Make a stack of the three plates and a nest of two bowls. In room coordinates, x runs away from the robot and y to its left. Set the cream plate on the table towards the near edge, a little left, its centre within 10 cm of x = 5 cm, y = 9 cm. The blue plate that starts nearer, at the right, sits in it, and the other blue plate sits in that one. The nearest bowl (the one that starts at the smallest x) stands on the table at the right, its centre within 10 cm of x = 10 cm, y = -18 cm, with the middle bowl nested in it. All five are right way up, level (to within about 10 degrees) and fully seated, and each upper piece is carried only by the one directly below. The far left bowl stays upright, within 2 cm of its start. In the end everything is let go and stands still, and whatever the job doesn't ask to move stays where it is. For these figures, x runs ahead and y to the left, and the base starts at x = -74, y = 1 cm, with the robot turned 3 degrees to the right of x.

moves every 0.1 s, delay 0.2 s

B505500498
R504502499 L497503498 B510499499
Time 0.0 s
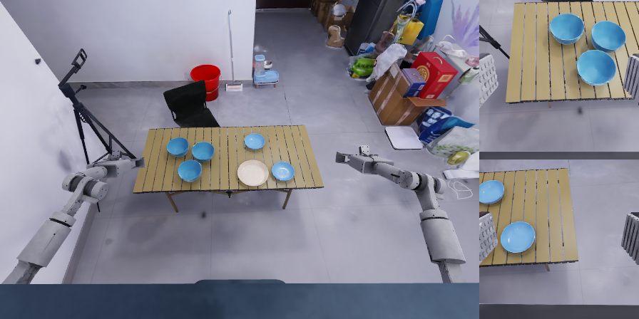C554 R604681388499565576600503498083e607629252 L390684386502569573600498499083e386629252 E500554

R505502499 L497503497 B515499499
R503502499 L497502497 B518499500
R502501499 L496503497 B518499500
L497503498 B518499500
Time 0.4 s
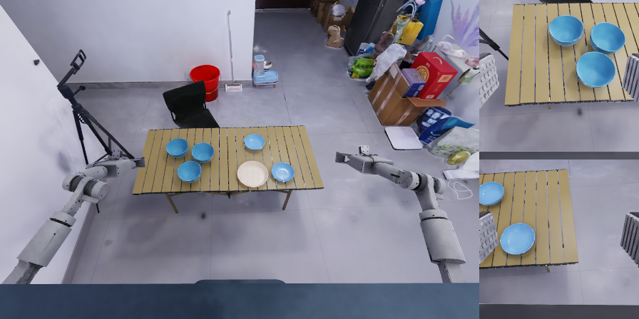C554 R603682388500565576600503498082e605630252 L390685388503569573600498498082e384630254 E500554

L498502499 B518498500
B518498500
B518498500
B518498500
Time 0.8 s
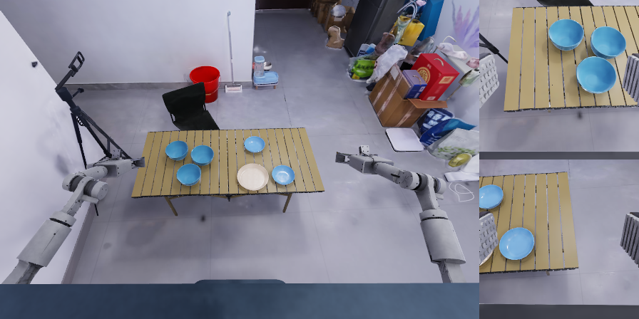C554 R603679392500565576600503498082e605627256 L389682391502569573600498499082e384627256 E500554

B518498500
B518498500
B519498500
B519498500
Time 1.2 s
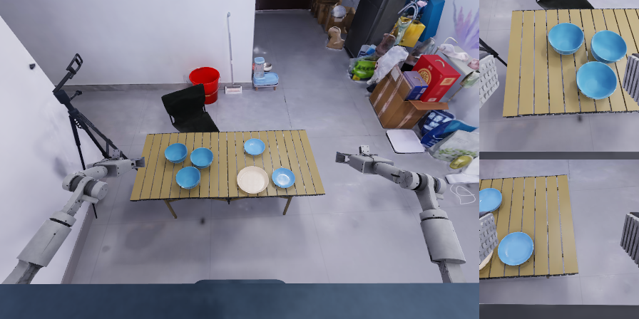C554 R605682389499565576600503499082e608631253 L391686387502569573600498499082e387630253 E500554

B519498500
B518498500
B518498500
B518498500
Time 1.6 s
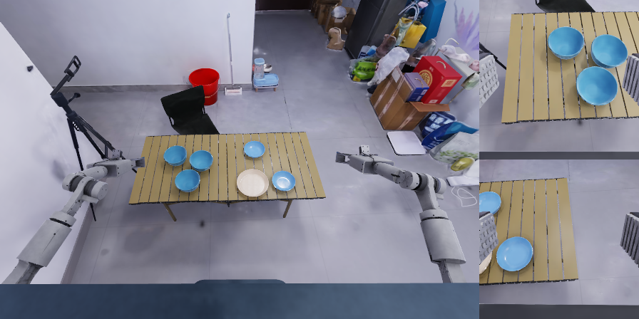C554 R605686393499565576600503499082e610634257 L391689389501569573600498500082e388634255 E500554

B518498500
B518499500
B518499500
B518499500
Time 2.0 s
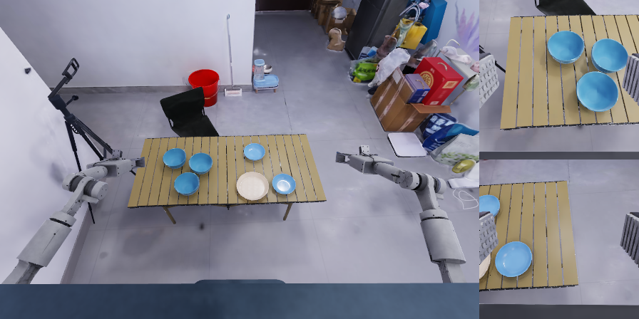C554 R601682390500565576600503498082e604630253 L387685388502569573600498499082e382630254 E500554

B518498500
B518498500
B518498500
B518498500
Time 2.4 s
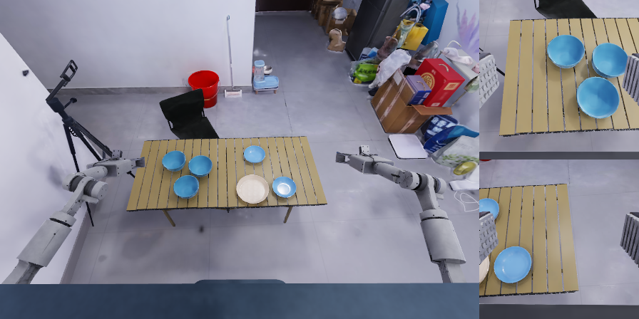C554 R608683390499565576600503499082e611631254 L394687388502569573600498499082e390631254 E500554

B518498500
B518498500
B518498500
B519498500
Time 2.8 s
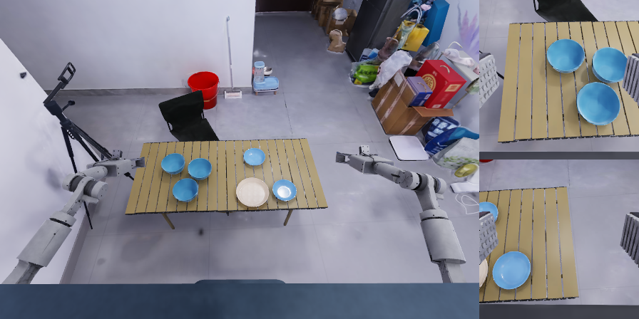C554 R608680386499565576600503498082e611629250 L394684384502569573600498499082e389628250 E500554

B519498500
B519498500
B518498500
B518498500
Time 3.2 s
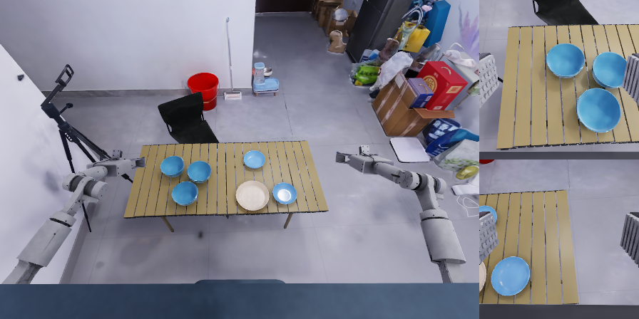C554 R608676388499565576600503499082e611625252 L393680386502569573600498499082e390624252 E500554

B518498500
B518499500
B518499500
B518499500
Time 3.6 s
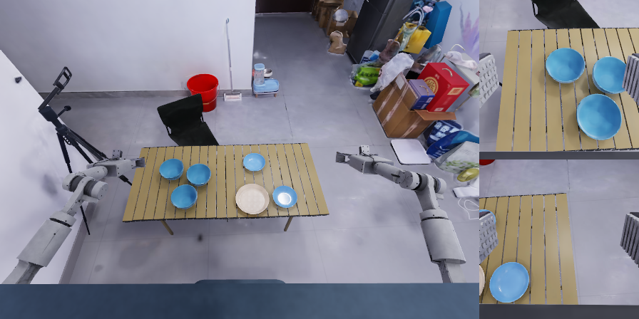C554 R605683390499565576600503499082e609632254 L391687387501569573600498500082e388631253 E500554

B518498500
B518498500
B518498500
B518498500
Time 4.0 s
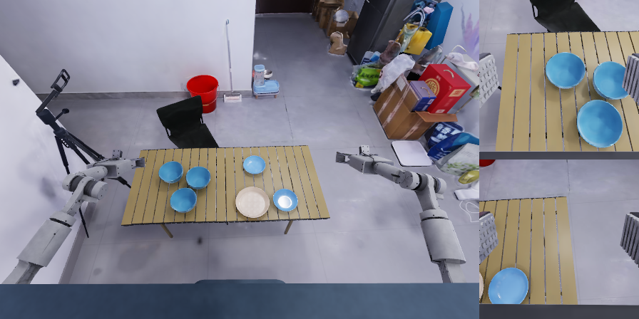C553 R608681391499565576600503499082e613630255 L394685388501569573600498500082e391630253 E500554

B518498500
B518498500
B518498500
B518498500
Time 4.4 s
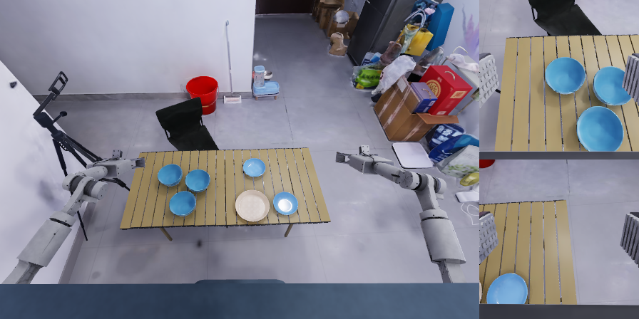C554 R608678388498565576600503500082e613627252 L394682383501569573600498501082e391627248 E500554

B518498500
B519498500
B519498500
B519498500
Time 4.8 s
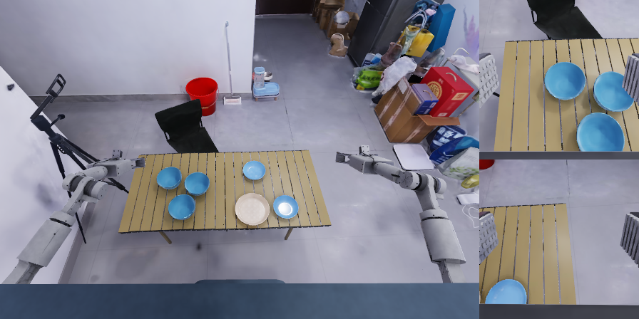C554 R607681388499565576600503499082e610629252 L393685386502569573600498499082e389629252 E500554

B518498500
B518499500
B518499500
B518499500
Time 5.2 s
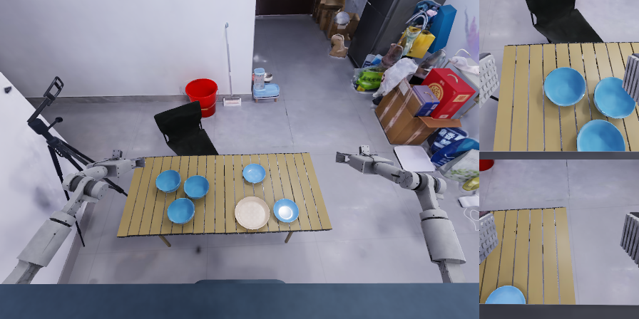C554 R610682389499565576600503498082e613631253 L396686388502569573600498499082e392630254 E500554

B518498500
B518498500
B518498500
B518498500
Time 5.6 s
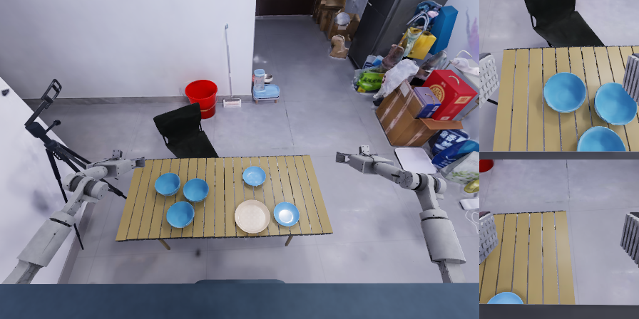C553 R606679391500565576600503498082e609628255 L392683389502569573600498499082e388627255 E500554

B518498500
B518498500
B518498499
B518498500
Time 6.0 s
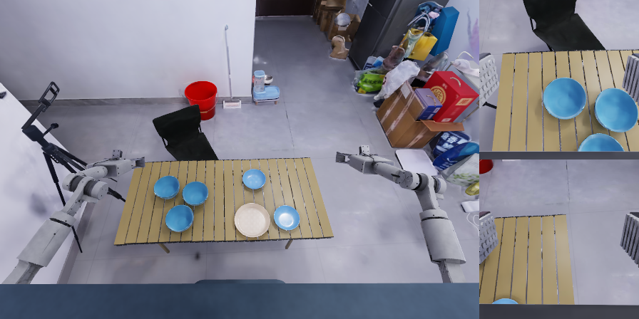C554 R605684392499565576600503499082e608632256 L391687389501569573600498500082e387632254 E500554

B518498500
B518498500
B518498500
B518498500
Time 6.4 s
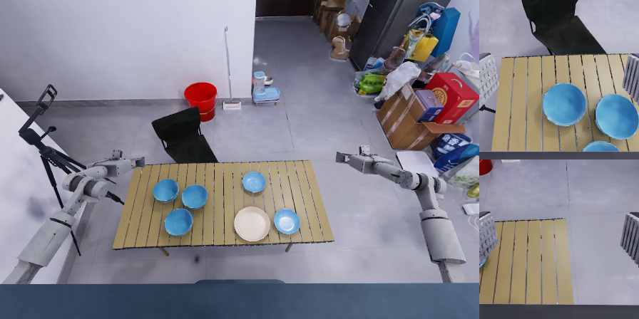C553 R606680391499565576600503499082e609628255 L392683389502569573600498499082e388628255 E500554

B519499500
B519499500
B519499500
B518498500
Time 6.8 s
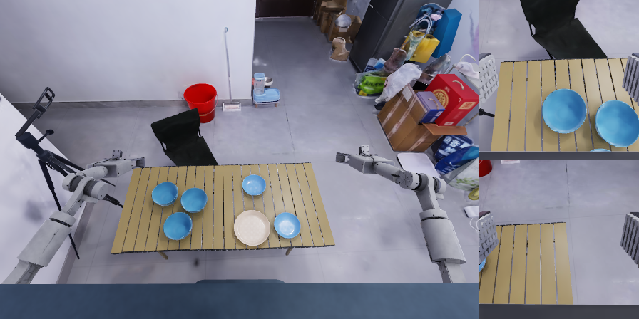C555 R608682387499565576600503499082e611630250 L394685384502569573600498499082e390630250 E500554

B518498500
B518498500
B518498500
B518498500
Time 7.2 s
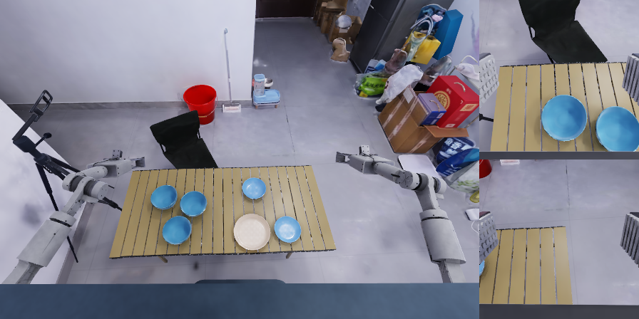C554 R605683390499565576600503499082e609632254 L391687388502569573600498499082e388631253 E500554

B518498500
B518498500
B518498500
B518498500
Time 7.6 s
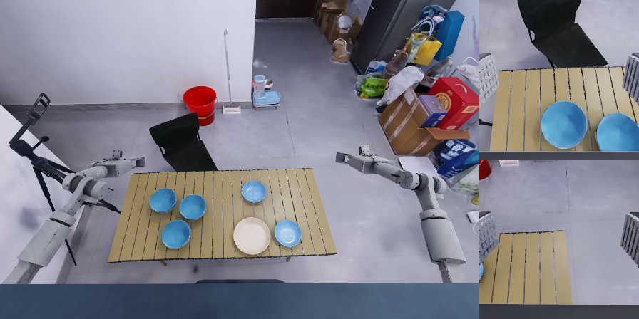C554 R609683391499565576600503499082e613631255 L395686388501569573600498500082e392631253 E500554

B518498500
B518498500
B518499500
B519499500
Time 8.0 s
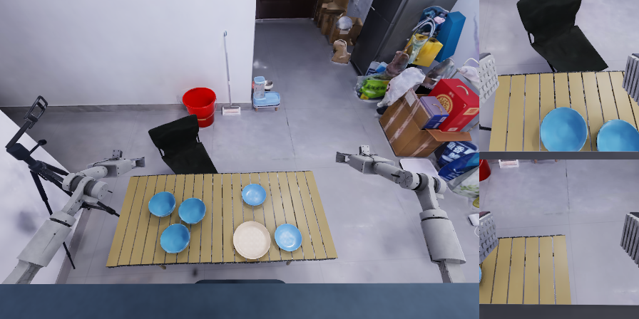C554 R609679387500565576600503498082e611628251 L395683386502569573600498499082e390627252 E500554

B514499500
B509499500
hold
hold
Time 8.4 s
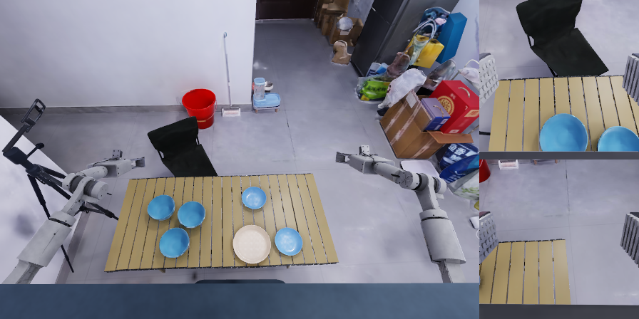C554 R606682384500565576600503497082e608630247 L392685384503569573600498498082e387630250 E500554

hold
R500507500e500507500 L500507500e500507500
R500514500e500514500 L500514500e500514500
R500518500e500518500 L500518500e500518500
R500518500e500518500 L500518500e500518500
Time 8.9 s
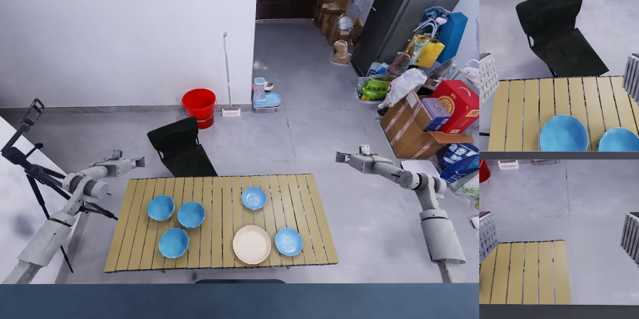C554 R613682390499565576600503499082e616631254 L399686387502569573600498499082e395630253 E500554

R500517500e500517500 L500517500e500517500
R500517500e500517500 L500517500e500517500
R500518500e500518500 L500517500e500517500
R500518500e500518500 L500518500e500518500
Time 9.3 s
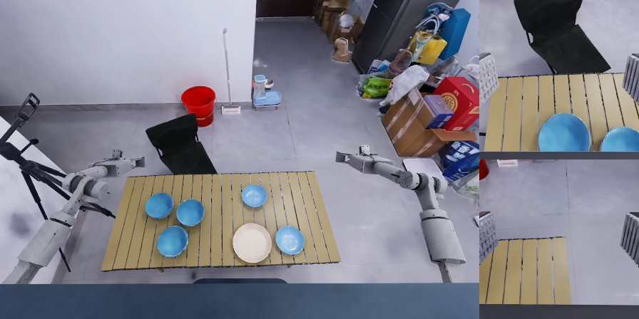C554 R606684389498565576600503500082e612633252 L393688384501569573600498500082e390633249 E500554

R500517500e500518500 L500517500e500517500
R500517500e500517500 L501517500e500517500
R500518500e500517500 L501517500e500517500
R500518500e500518500 L500518500e500518500
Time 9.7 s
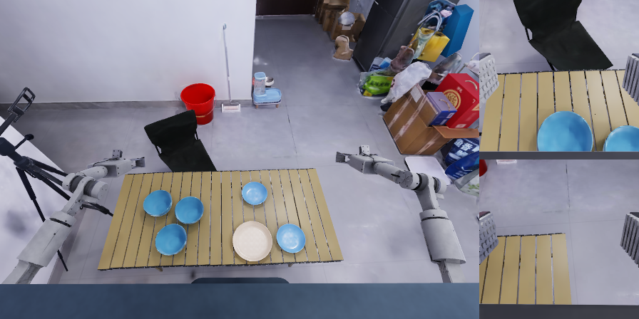C553 R608681389500565576600503498082e610629253 L394685389502569573600498498082e389629255 E500554

R500517500e500518500 L500518500e500518500
R500517500e500517500 L500517500e500517500
R500517500e500517500 L500517500e500517500
R500518500e500517500 L500518500e500517500
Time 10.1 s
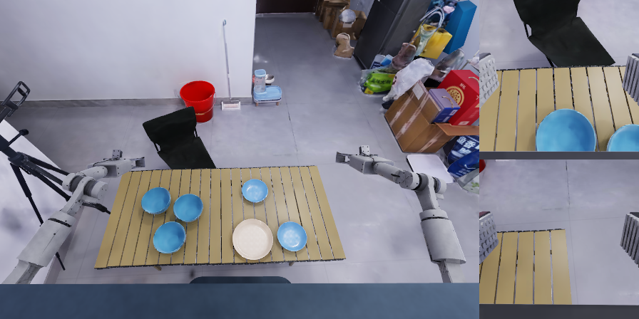C554 R608683389499566575600503499082e612631253 L394686386501569573600498500082e390631252 E500554

R500518500e500518500 L500518500e500518500
R501517499e500518500 L500517500e500518500
R501517500e500517500 L500517500e500517500
R500518500e500517500 L500518500e500517500
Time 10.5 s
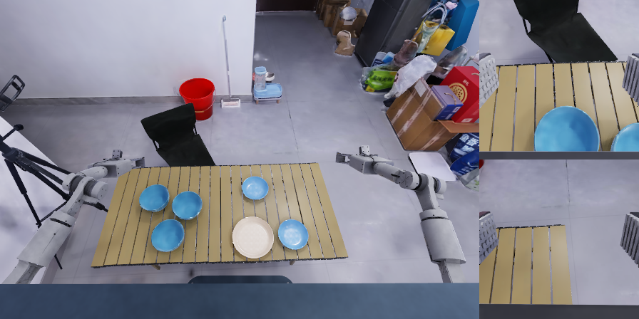C553 R606682391499566575600503499082e610631255 L392686388502569573600498499082e388630254 E500554

R500517500e500518500 L500518500e500518500
R500517500e500518500 L500517500e500518500
R500518500e500517500 L500517500e500517500
R500518500e500517500 L500518500e500517500
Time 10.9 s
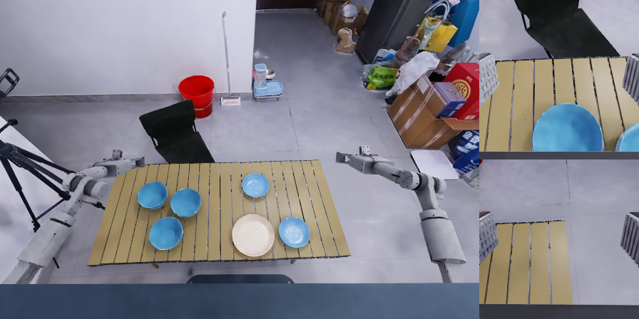C554 R609683387499566575600503499082e612632251 L395687385502569573600498499082e391631250 E500554

R500517500e500518500 L500518500e500518500
R500517500e500518500 L500517500e500518500
R500517500e500517500 L500517500e500517500
R500517500e500517500 L500518500e500517500
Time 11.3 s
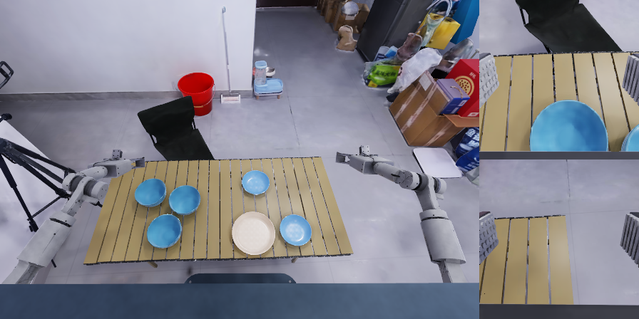C553 R608684391499566575600503499082e612632256 L394687389502569573600498499082e390632255 E500554

R500518500e500518500 L500517500e500517500
R500518500e500518500 L500517500e500518500
R500517500e500517500 L500518500e500517500
R500511500e500511500 L500512500e500511500
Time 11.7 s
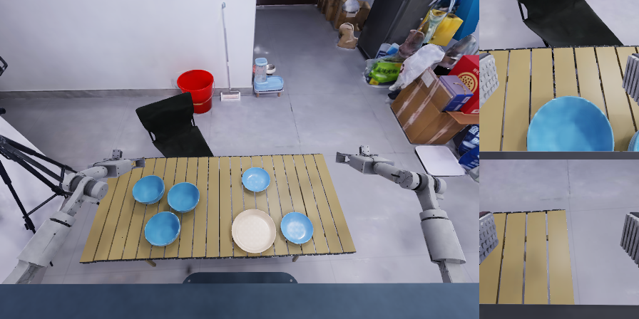C554 R604684389500566575600503498082e607631253 L390687388502569573600498499082e385631253 E500554

R500506499e500506500 L500505500e500506500
R500503500e500504500 L500502500e500504500
R500503500e500505500 L500503500e500505500
R500503500e500506500 L501503500e500506500
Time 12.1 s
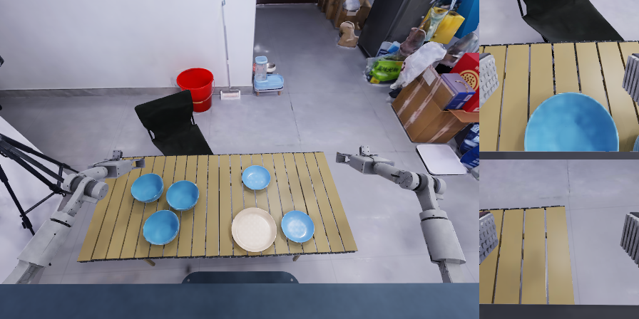C554 R606686386501566575600502497082e607634250 L392689388503569572600498497082e385633254 E500554

R500503500e500504500 L500503500e500504500
R500502500e500503500 L500503500e500503500
R500503500e500504500 L501503500e500504500
R500503500e500505500 L501502500e500505500
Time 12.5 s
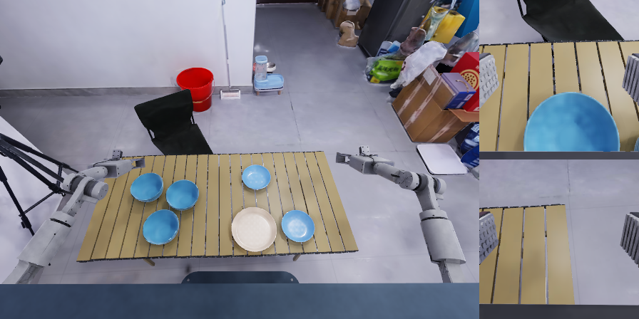C554 R606686386501566575600502497082e607634250 L392689388503569573600498497082e385633254 E500554

R500503499e500506500 L500502500e499506500
R500503500e500505500 L500503501e500504500
R500503500e500504500 L500503500e500504500
R500502500e501504500 L500503500e500504500
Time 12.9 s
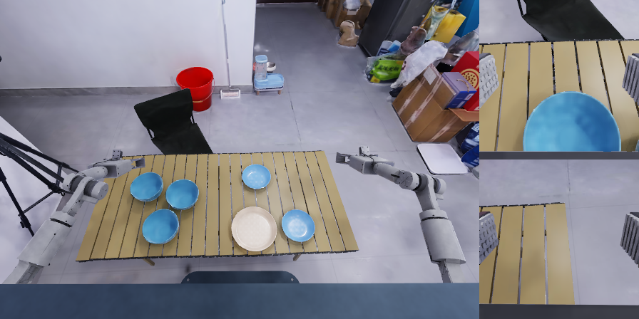C553 R611679391499566575600502499082e614627255 L397683388501569572600498500082e393627253 E500554

R500502500e501505500 L500503500e499505500
R500502500e500506500 Le499505500
Re500503500 Le500503500
Re500501500 Le500501500
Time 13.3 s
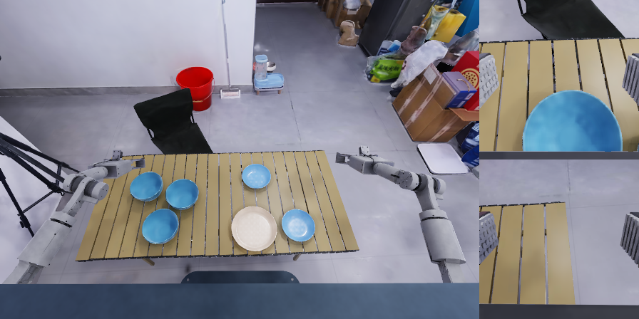C553 R611679390499566575600502499082e614627255 L397683388501569573600498500082e393627253 E500554

Re500501500 Le500501500
Re500501500 Le500501500
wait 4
R496502495499501501460
R491504491498501502460
R479508481495502505462
R470511472492504508482
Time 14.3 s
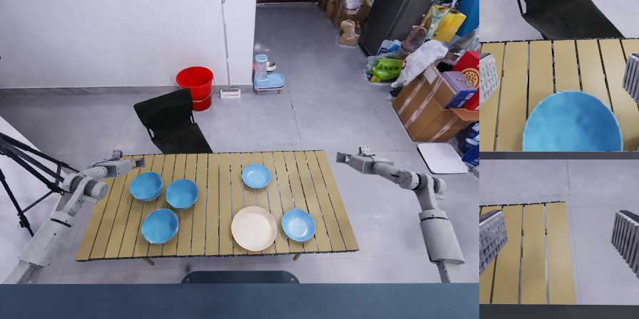C553 R609679389499566575600504498053e612627253 L397682388501569573600498500082e393626253 E500554

R462514466491505510500e485501485
R457516461490506510506e489500482
R456516459490505510500
R456515460490505511500
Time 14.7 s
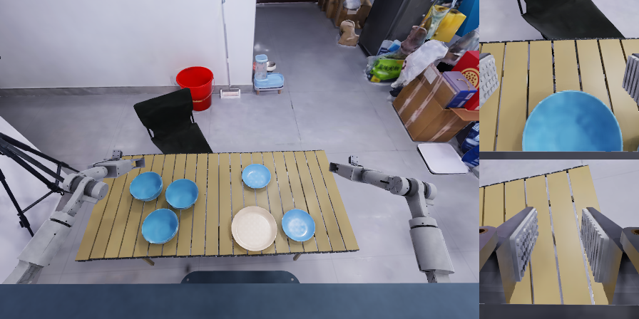C553 R594685374494576565598517489033e604627248 L397682388501569573600498500082e393626253 E500554

R455516459489505511500e485498484
R455516459489505511500e492498485
R456516459490505510500
R456516459490506510500
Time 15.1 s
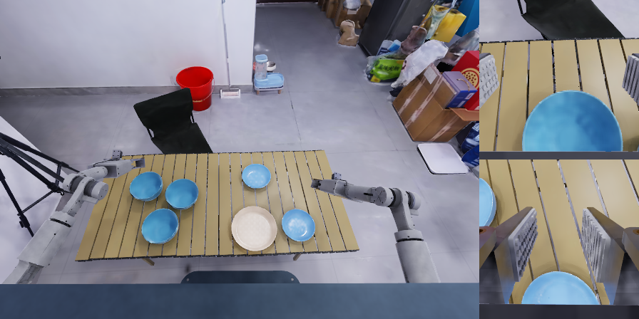C553 R574692357485584552593530478033e596627241 L396682388501569573600498500082e393626253 E500554

R454516459489506511500e494497486
R455516459489505511500e504498488
R457516459490504510500
R457516459489506511500
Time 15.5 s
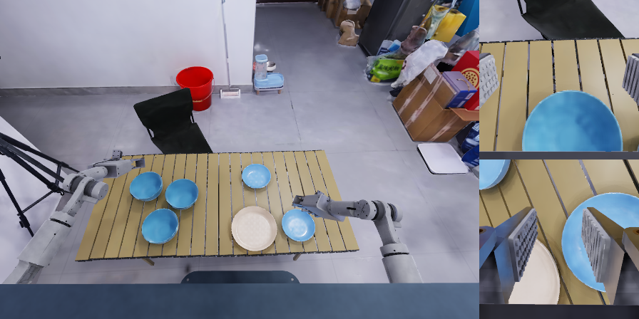C553 R555698339475588540585540464033e591625234 L396682388501569573600498500082e393626253 E500554

R460514463490504510500e506499492
R466513468492503508500e508500494
R478509479495502505500
R487505487497501503500
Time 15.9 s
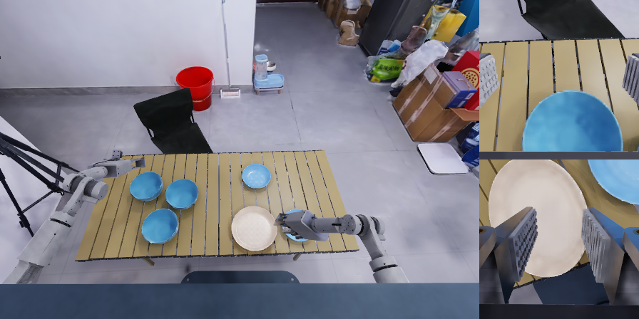C553 R537705323464589529575546452033e591624230 L397682388501569573600498500082e393626253 E500554

R495503494e511502503
R499502498e512503504
hold
hold
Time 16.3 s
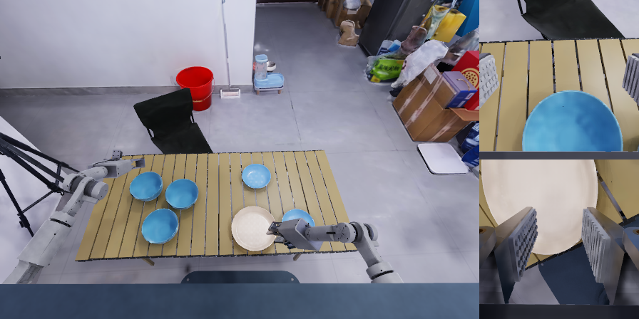C553 R535706319462589526573546449033e593624229 L397682388501569573600498500082e393626253 E500554

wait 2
R501507500
R503515500
R505526499e522504512
R506534499e528505517
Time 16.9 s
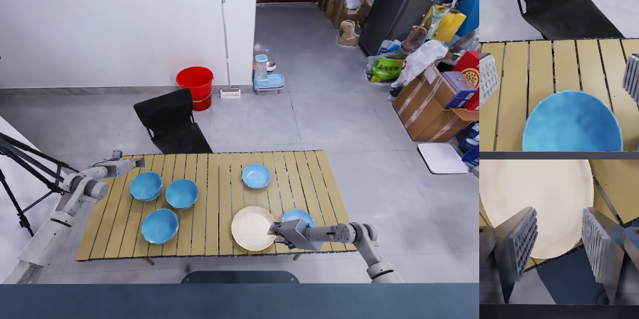C553 R534709319462589526573546450033e595624231 L397682388501569573600498500082e393626253 E500554

R504530501500500499493
R499523503499500499493
R496515502499500500493e513503519
R496510503e519503519
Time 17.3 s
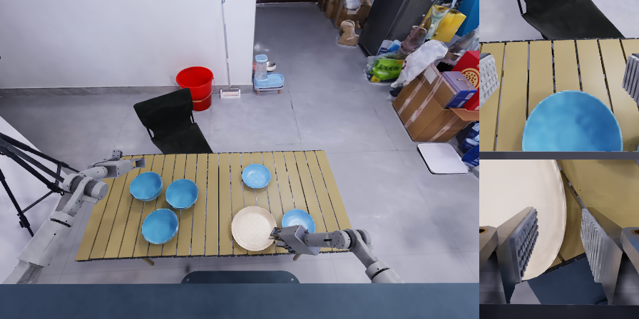C553 R536722319463589526573545449025e602626236 L397682388501569573600498500082e393626253 E500554

R499506503501499499476
R500502501500500499476
R500500500500500500488
hold
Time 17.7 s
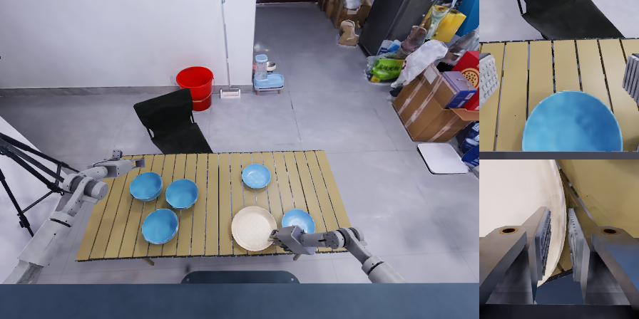C553 R535725320463589526573545449003e605626241 L397682388501569573600498500082e393626253 E500554

hold
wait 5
R497493500
R493486500
R472484500500498500498e494501510
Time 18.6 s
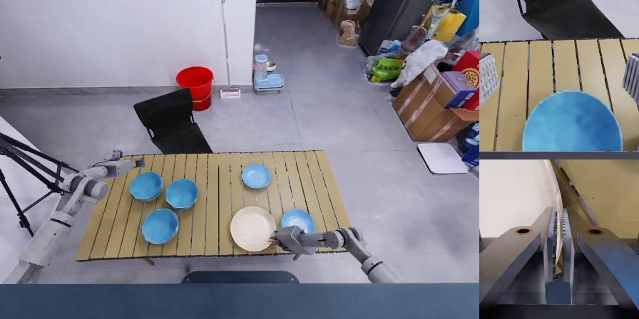C553 R535723320463589526573545449003e603626241 L397682388501569573600498500082e393626253 E500554

R453485499500497500498e484502518
R440491500501496501498
R434497500500496501498
R436499498499496501498
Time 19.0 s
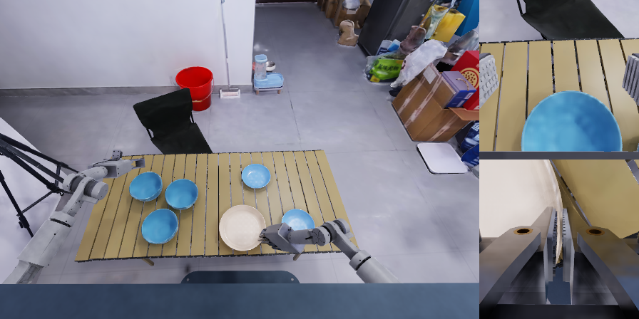C553 R517718320462589525575545452003e597626246 L396682388501569573600498500082e393626253 E500554

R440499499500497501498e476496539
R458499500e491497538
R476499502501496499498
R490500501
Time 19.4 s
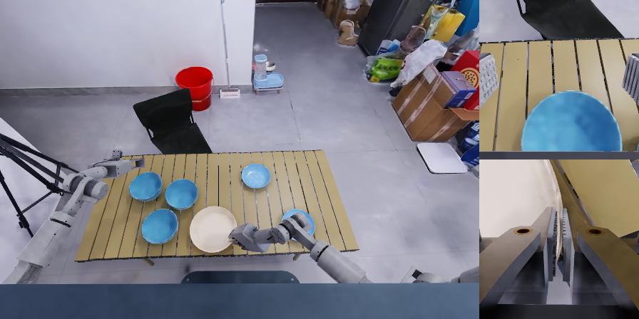C553 R492717319460588523576547455000e584625256 L396682388501569573600498500082e393626253 E500554

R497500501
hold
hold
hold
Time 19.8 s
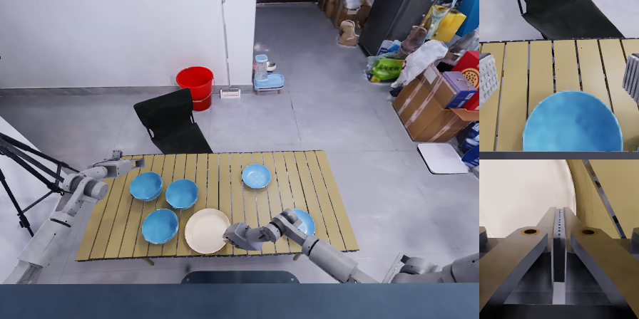C553 R491718319460589522577546456000e583624260 L396682388501569573600498500082e393626253 E500554

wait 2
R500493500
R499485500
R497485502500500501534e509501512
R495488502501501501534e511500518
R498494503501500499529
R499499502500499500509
